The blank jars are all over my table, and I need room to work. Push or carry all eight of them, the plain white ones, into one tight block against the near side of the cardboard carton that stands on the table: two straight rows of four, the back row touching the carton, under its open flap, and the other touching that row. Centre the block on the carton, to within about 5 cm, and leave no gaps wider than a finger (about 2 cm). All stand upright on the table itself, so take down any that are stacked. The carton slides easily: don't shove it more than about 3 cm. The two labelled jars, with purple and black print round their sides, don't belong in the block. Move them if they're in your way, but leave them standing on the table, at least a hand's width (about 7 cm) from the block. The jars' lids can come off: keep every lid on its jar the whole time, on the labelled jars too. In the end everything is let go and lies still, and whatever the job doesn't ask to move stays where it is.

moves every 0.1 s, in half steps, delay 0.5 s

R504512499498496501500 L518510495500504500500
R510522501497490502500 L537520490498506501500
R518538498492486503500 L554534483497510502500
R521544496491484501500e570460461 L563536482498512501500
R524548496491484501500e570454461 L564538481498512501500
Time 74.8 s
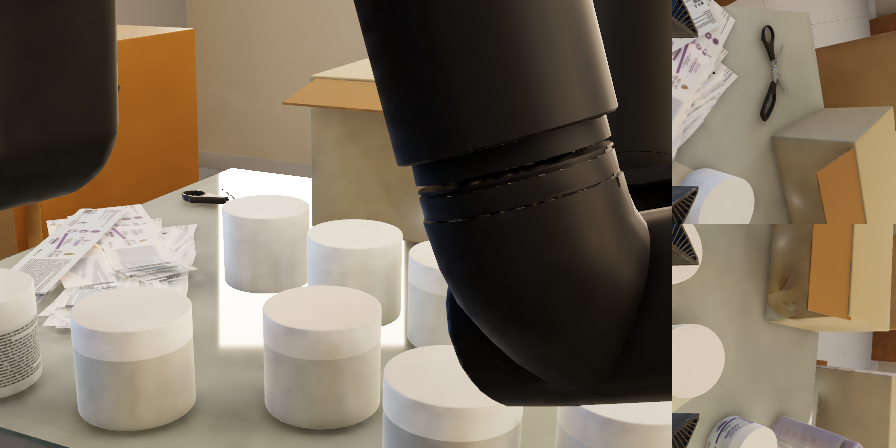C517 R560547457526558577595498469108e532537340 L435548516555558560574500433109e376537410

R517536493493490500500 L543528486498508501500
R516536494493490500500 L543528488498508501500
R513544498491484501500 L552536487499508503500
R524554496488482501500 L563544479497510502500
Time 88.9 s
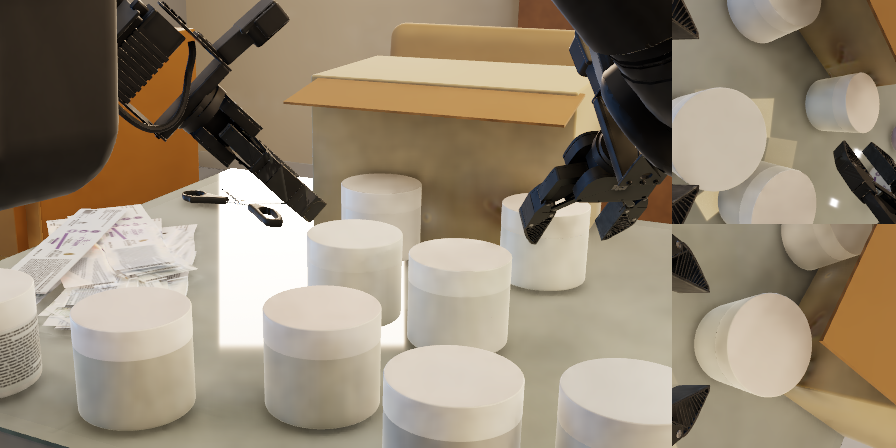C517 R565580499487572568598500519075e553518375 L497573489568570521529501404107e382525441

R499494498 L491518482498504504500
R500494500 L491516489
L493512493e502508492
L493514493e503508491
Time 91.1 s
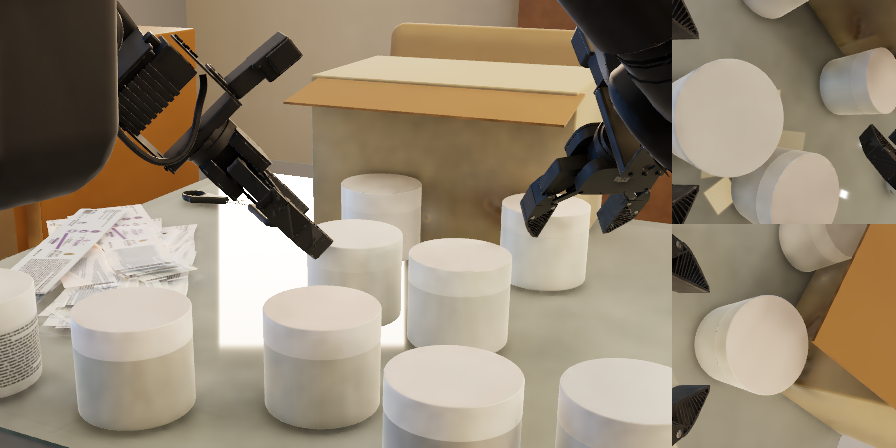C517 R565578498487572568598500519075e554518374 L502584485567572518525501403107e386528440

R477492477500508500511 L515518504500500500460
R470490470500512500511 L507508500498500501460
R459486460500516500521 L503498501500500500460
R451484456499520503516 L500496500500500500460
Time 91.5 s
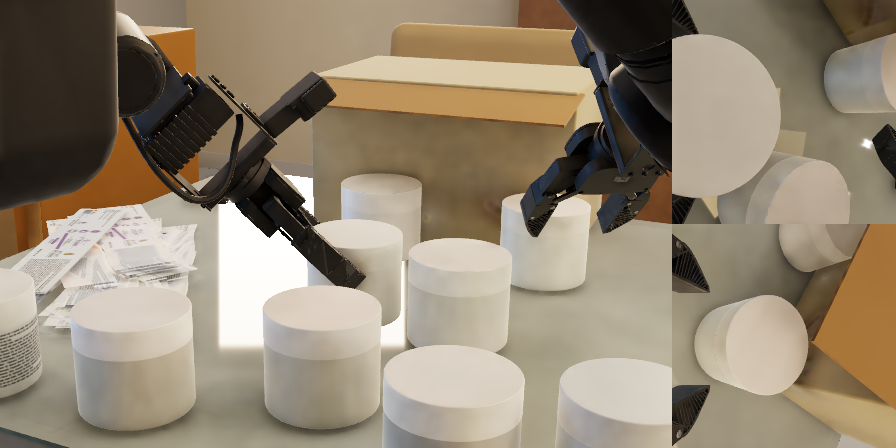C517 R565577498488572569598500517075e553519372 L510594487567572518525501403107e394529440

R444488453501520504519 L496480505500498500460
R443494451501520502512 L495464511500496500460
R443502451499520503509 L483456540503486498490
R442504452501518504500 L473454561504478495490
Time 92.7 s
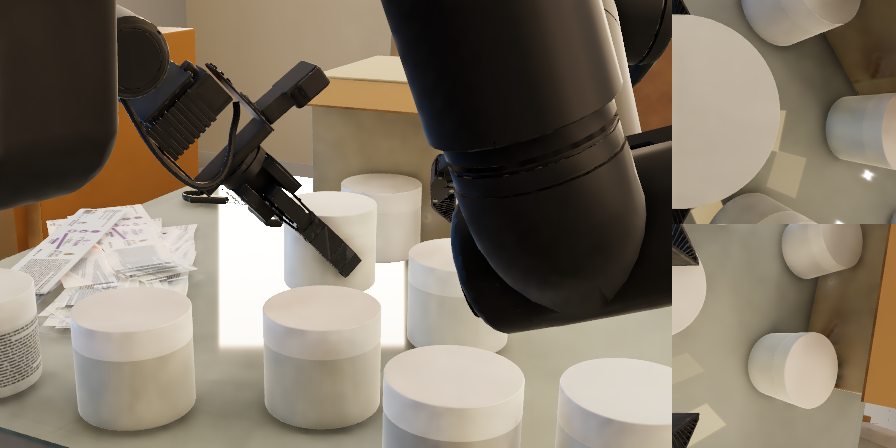C517 R544572476514572568598499481108e529538357 L501589501561573531545501411099e395531438

R461512463499516503500e472508466 L466490564502474496490
R465514466498514501500 L468492560501474497490
R468512473499510503500 L473490554501478497490
R473510482501506502500 L479492548502482496490
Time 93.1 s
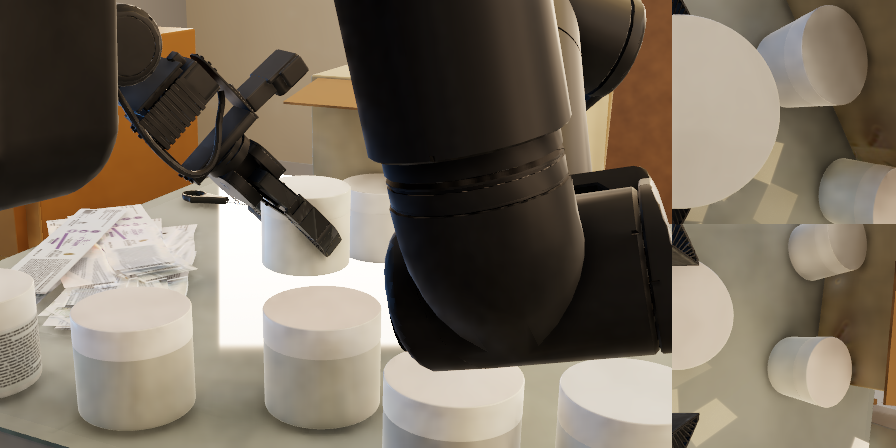C517 R538572470520571567596499473108e521541353 L495588511555573540558501419099e397532436

R480510484500506500500e510498479 L482490546503484498490
R481508486e519496482 L487488538503488498490
R489512488498502501500 L492486532503490498490
R492508491 L495486525503492498490
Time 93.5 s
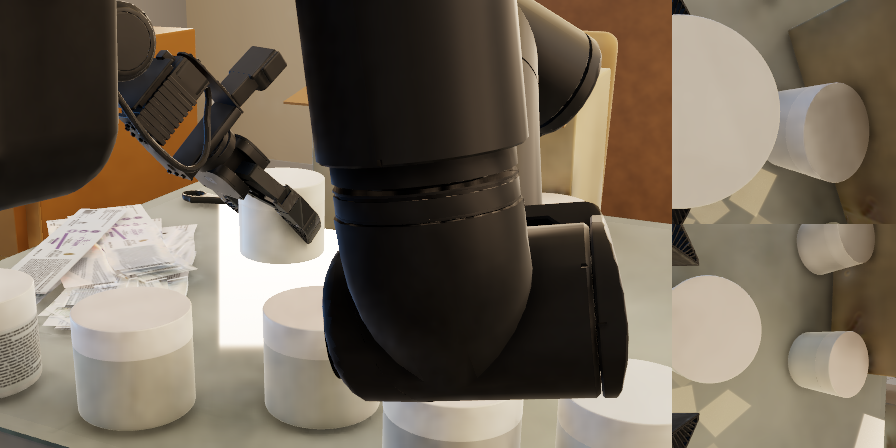C517 R532574464526572565593500463108e516542348 L487589521548573549571500430099e399533436

R491506494498504501500e522496493 L497486521503494498490e496492512
R492504496e529494493 L497486521503494498490e494492513
R495506496 L494488523504494499490
R494504494500502500500 L496490522503494498490
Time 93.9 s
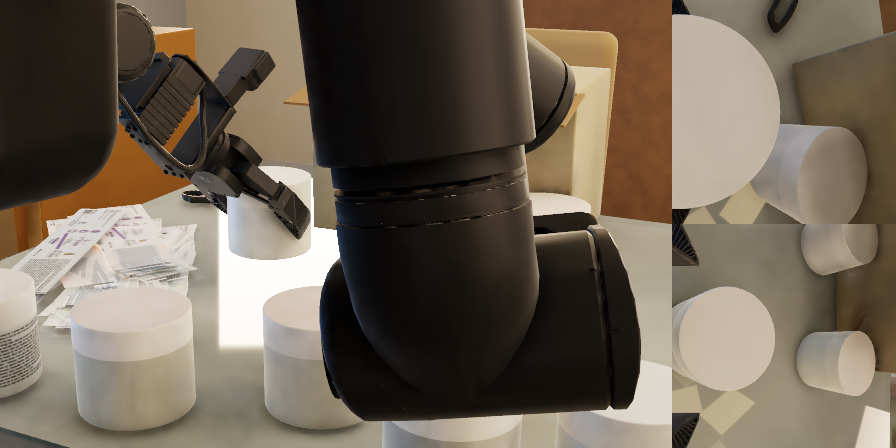C517 R530575461528572564592500460108e517542344 L483590527543573553577501437099e400532436

R492504496 L496488522502494496490
R492506496e522494493 L497486521
R493504497e524494493 L503484515
R501504497 L505484511
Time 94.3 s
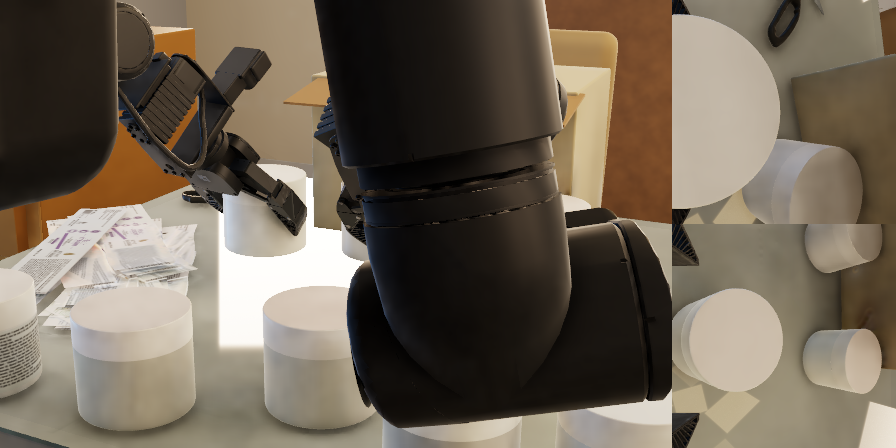C517 R529575460529572563591499458108e519541343 L482590530541573555580501440099e401532437

L505484511
L507484510
L507486510
L504488507
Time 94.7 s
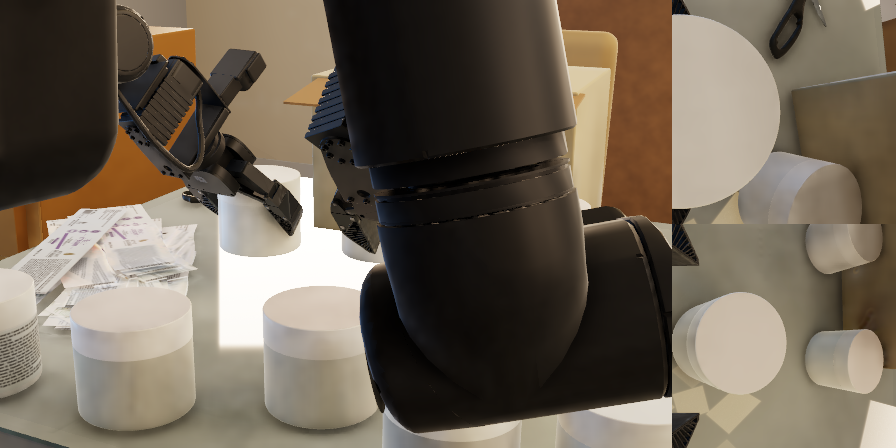C517 R528576460530572563591500458108e520541342 L480590531540573556581500442099e401532437

L502494503
L501496502
hold
hold
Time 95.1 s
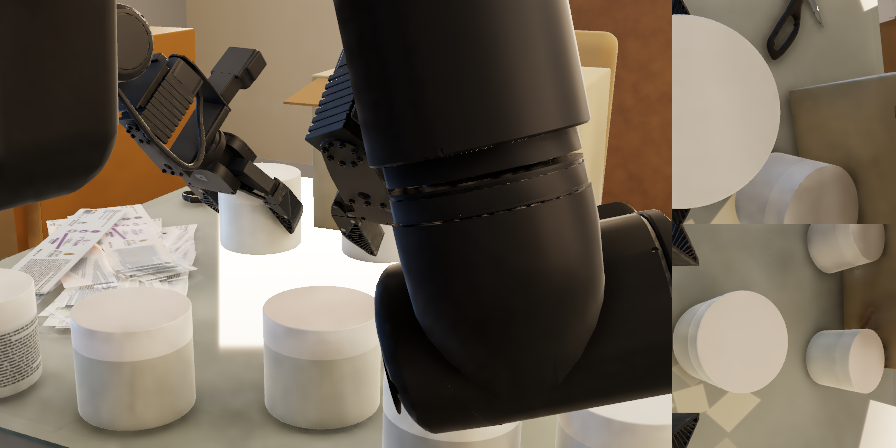C517 R528576460530572563591500458108e521541342 L481589532540572556581500442099e401532437

L506508508
L510518515
L516530521
Re522494500 L520534523
Re526492499 L516526521
L513516516
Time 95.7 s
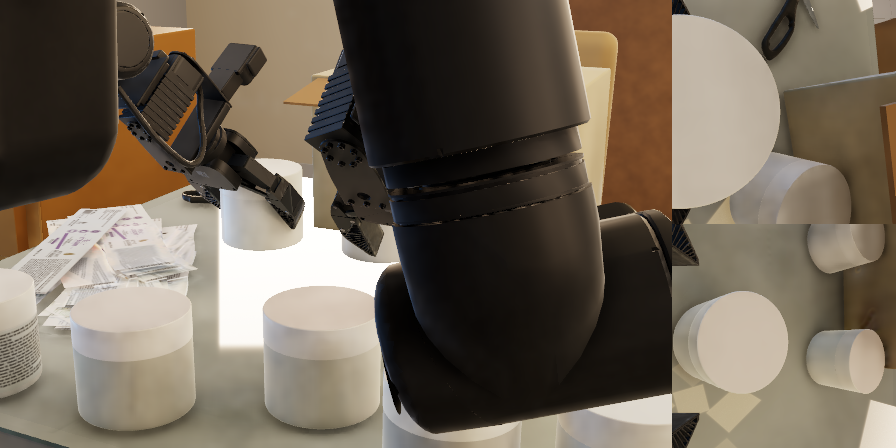C517 R528576460530572563591500458108e522541342 L481589533541571557581500442099e402531438

L507510507499502503514e504486517
L504506502501502502509e494490513
L486502490501500502508
Re524492501 L470512470498500504505
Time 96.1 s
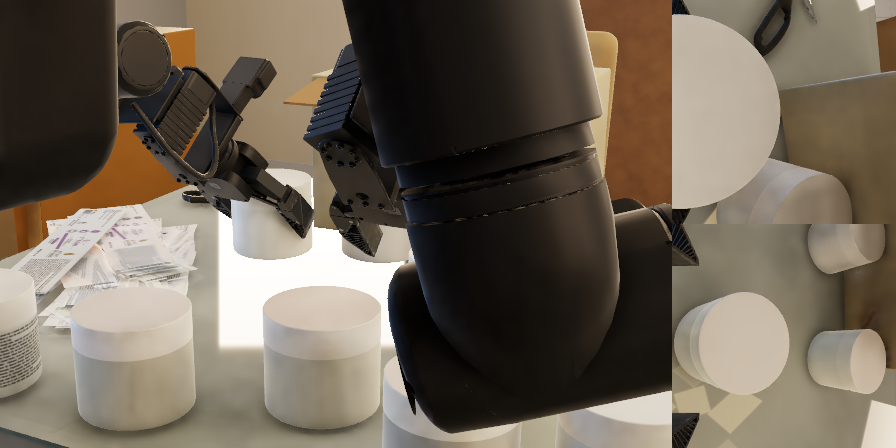C517 R528576459530572563591500458108e523540342 L484594538541571557581500442099e406529441

Re526492502 L460514447
L451510437
L461514452
L468514463498500504467
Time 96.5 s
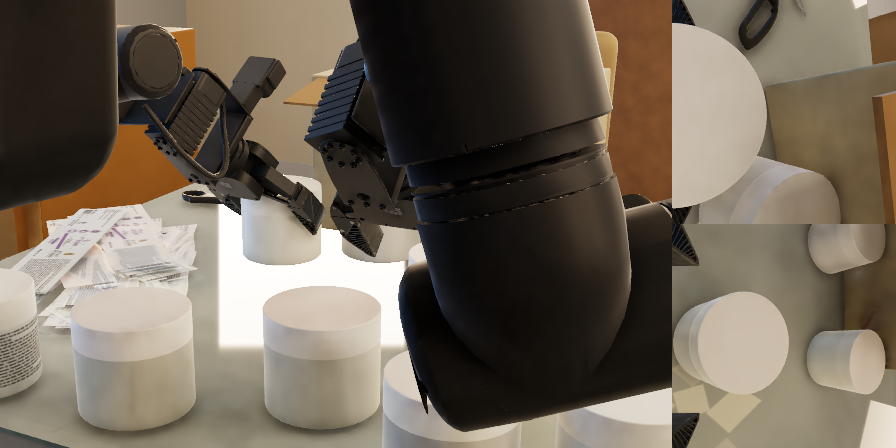C517 R527576459529572563591500458108e525540342 L486592539542570558581500441107e404529441

L471510464498500504467
L484514484497500502472
L502516506497500502487
R506514513e518494509 L517514529
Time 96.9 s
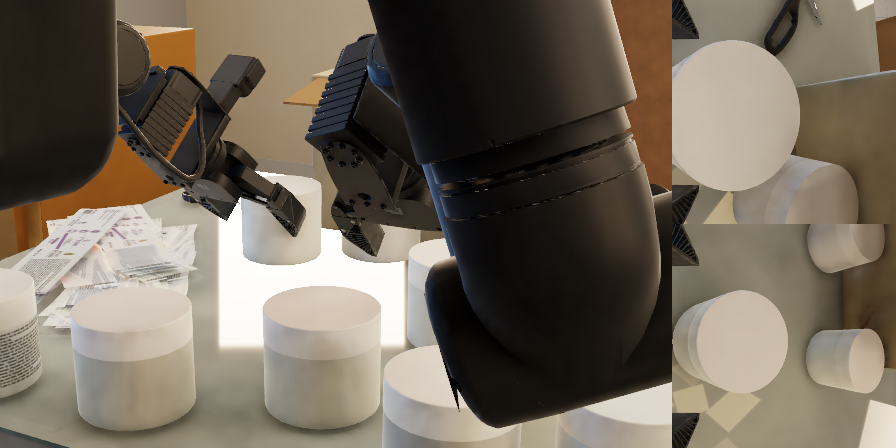C517 R528576460530572563591500458108e527539342 L480592531542570557581500441108e398531437

R509526525e518494517 L528512539
R517542537 L528512534
R517550544 L522512526
R517548544 L516512521
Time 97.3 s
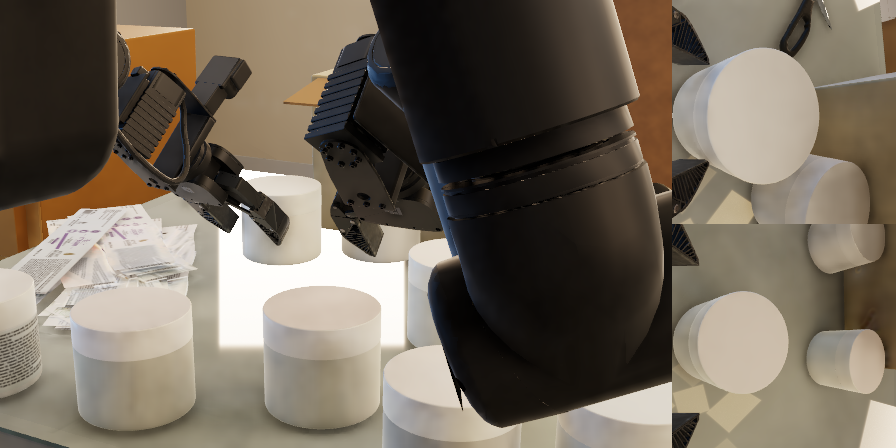C517 R528576460529572563591500458108e528539343 L479591530542571557581500442076e397532437

R515544540 L513512516
R516544538 L512514514
R513538530 L497502492
R509530525 L482490469e465504494
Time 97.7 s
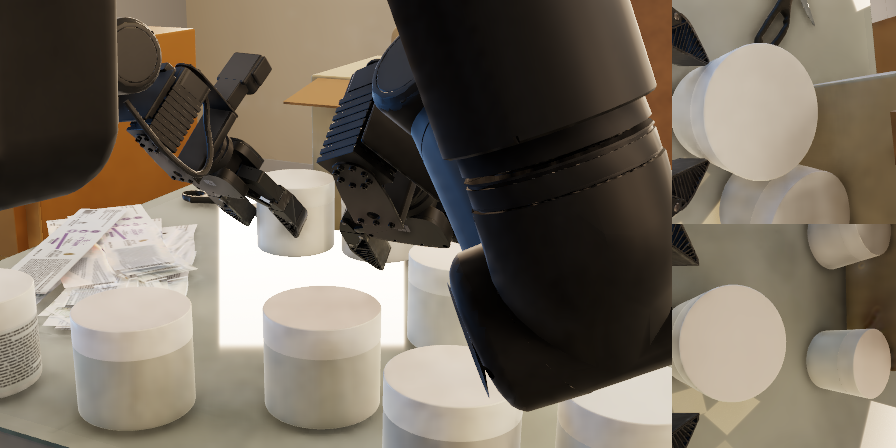C517 R531584466530572563591500458108e530538347 L484591537542570558581500442076e403529441

R506514516500500500460 L470484448497508502506e441510487
R500504507500500500460 L461490437497514507506
R498500504500500500460e513494506 L464490432496514505505
R499500503500500500460e517494503 L466492431496518505513
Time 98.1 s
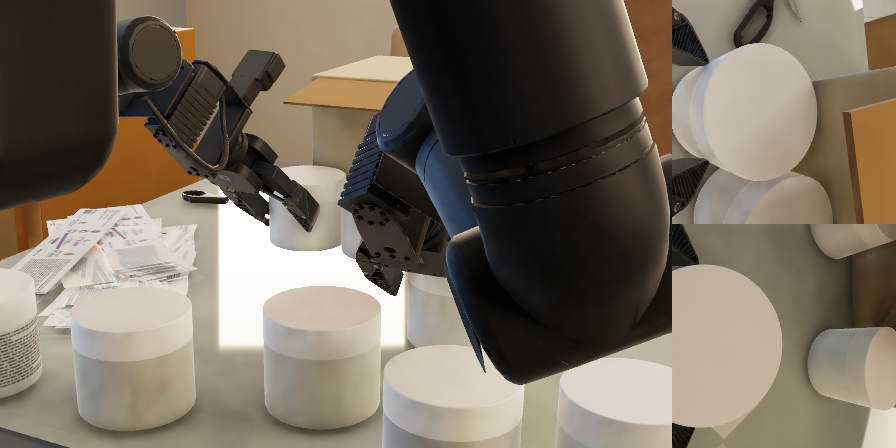C517 R534593474530572563591500458108e530538352 L487589540542570557581500442076e404527443

R500498500500500500460 L464496428496522505511
R500498500500500500460 L464498425496524505509
L474506450498514504500
R498492501 L474508450499514506512
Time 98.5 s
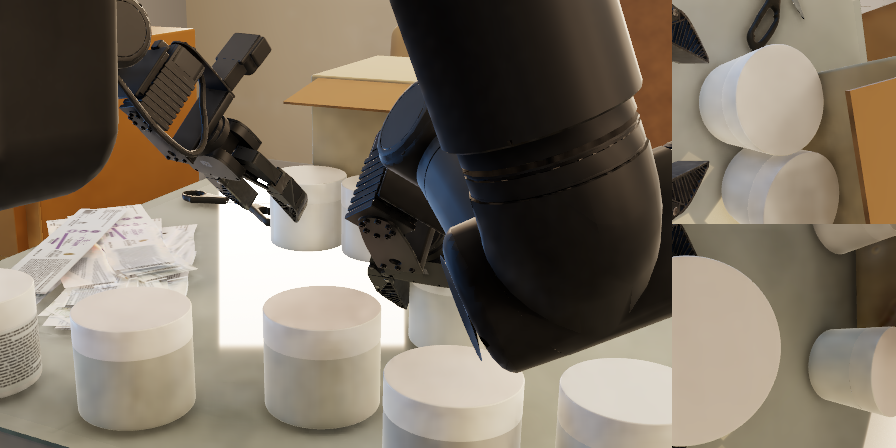C517 R535595475530572563590500457099e531538354 L482584528546571553575500434082e393528441

R499488503 L472504432496520505511
R500484507 L465504422494524506509
R503484508 L476510449496516505500
R503478515 L474510450497516507505
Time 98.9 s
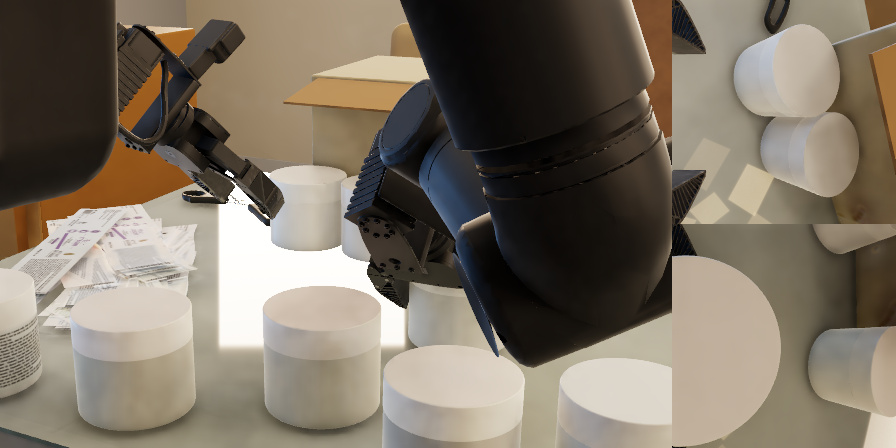C517 R535595475530572563590500457099e532537355 L478581519552572547567500426092e382527439

R502472521e514492514 L472506432497522507505
R501466523e515490519 L465504422497524507500
R505476518 L474512447496514505500e466488485
R504482524 L474512447496516505500e468488485
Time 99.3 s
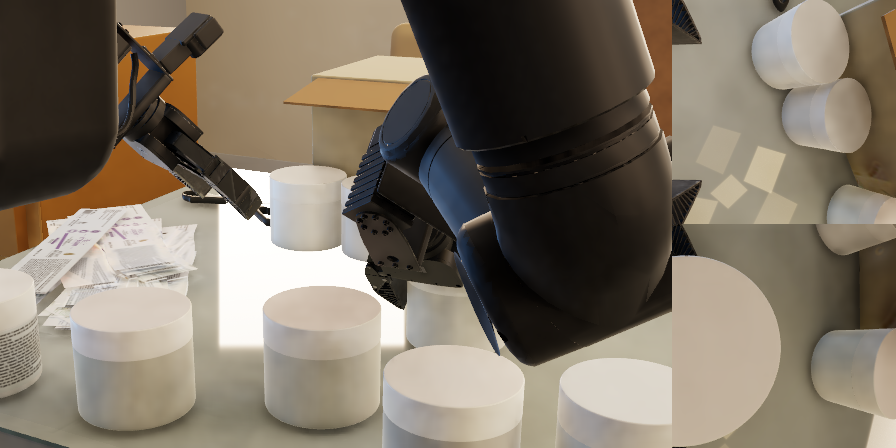C517 R534594475529573562591499458099e532537356 L474578508556573539557500418103e372524437

R501484533 L471506435496520505500
R497478543 L463504426497524507500
R498482530 L472510451497514507500
R498486533 L472512451499514506500
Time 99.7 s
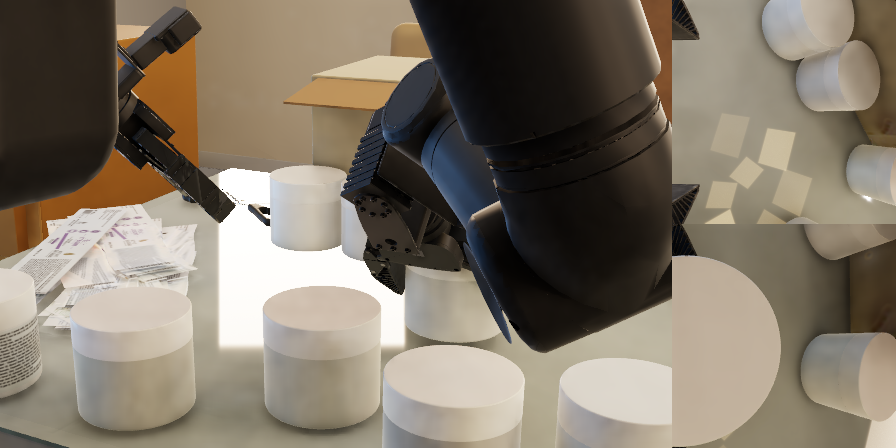C517 R534591477529573562591499458099e533536358 L470577497560574531544501410107e363519436

R499490542503498501490e510486537 L471508435497520507500
R497484553e511482545 L463508423496524508500
R503482537 L474508450498514504500
R503484537 L471512450499514506500
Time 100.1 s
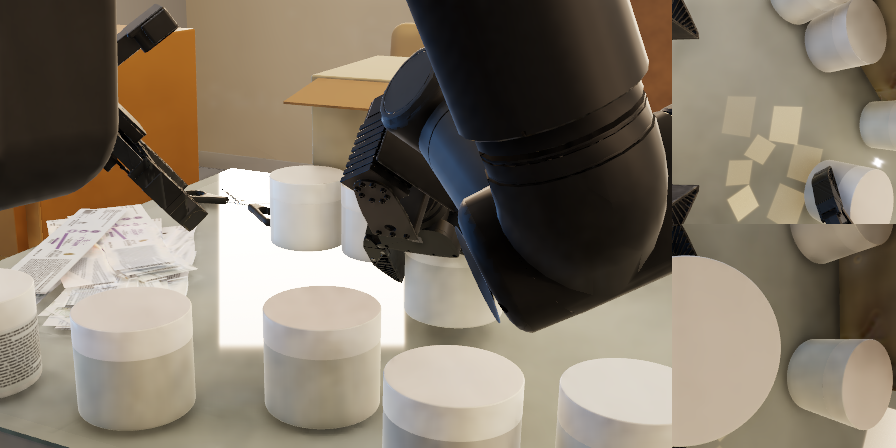C517 R534589483530573562591499458099e533535364 L466575485563575521530501405107e355513434

R497490543 L468508437497520507500
R497486553 L463506426497524507500
R498486537e508482533 L472510451499514506500
R501488538503500501490e512480533 L471512450497516507500
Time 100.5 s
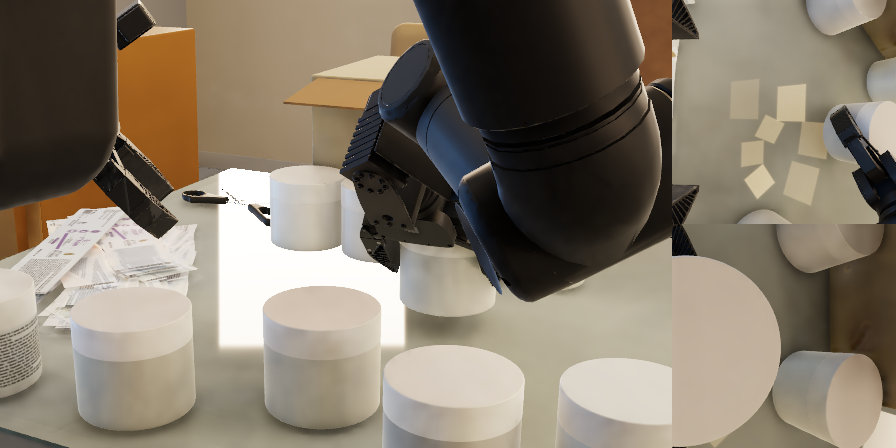C517 R533588489529573563591499459099e533534370 L462574474564576513519501402107e349506433

R504492543 L468510437497520507500
R501488552503500498490 L462514425497524507500
R497486538 L473516448497514507500
R502488528 L473520456497512507500e491482494
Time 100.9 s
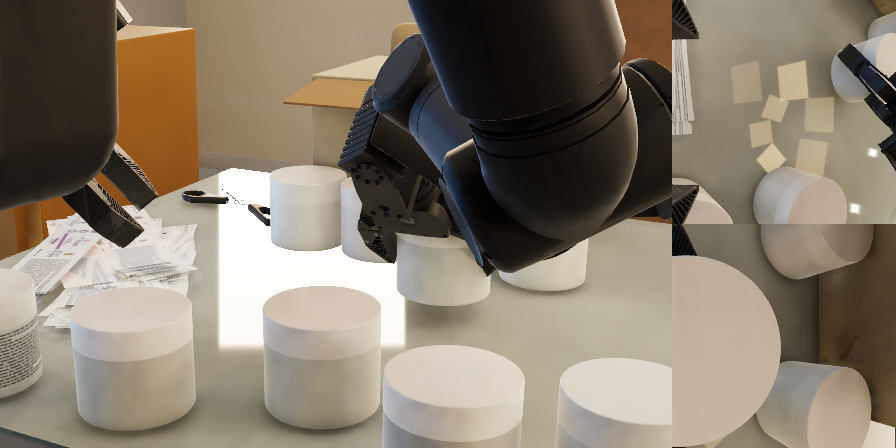C517 R532589496528573563591500459099e532531377 L458572462564577503503502400107e343496432

R503492527e511480524 L474518450499516506500
R500490529e512478526 L471520450499514506500
R505488526 L475518459498512504500
R507488522 L477518465496510505500
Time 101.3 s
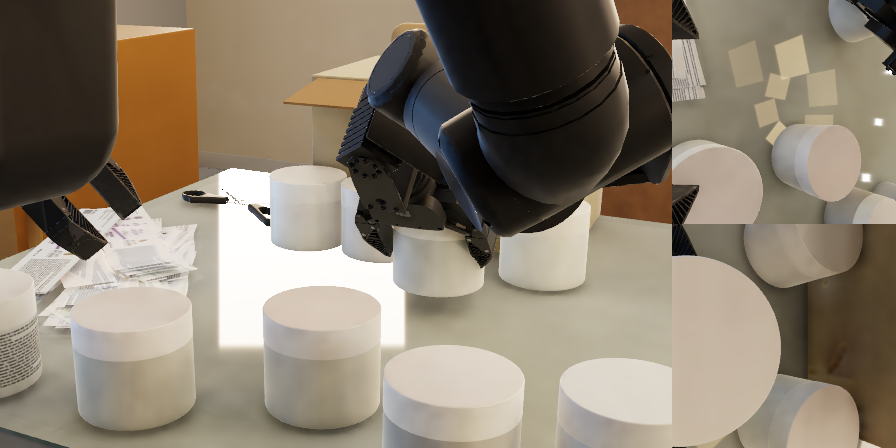C517 R531589502528573563592499460099e532528382 L454572453562578496491501400107e341490432

R502488518 L480516477497506507500
R503488515503500501490 L485516481499504506500
R504490514e512486511 L483516482
R503488515e513484513 L484516479498504504500
